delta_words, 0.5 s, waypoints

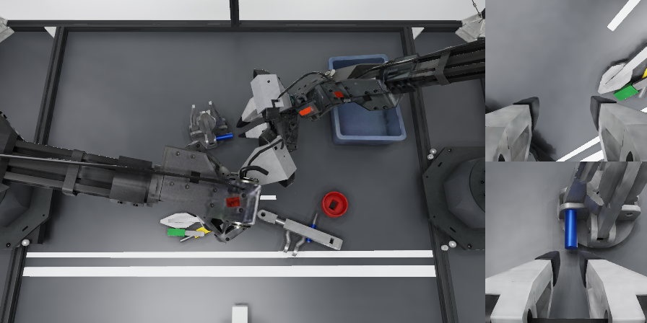R -7 654 267, -75 65 -9, -21 -10 97, 15. L -88 570 127, -40 88 27, 45 45 -77, 40. Camera 704, -1 96 29, 100 1 0

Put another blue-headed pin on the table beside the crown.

R close 1 L right 1 down 62 near 59 tipnear 25 cw 25 tipleft 10 close 1
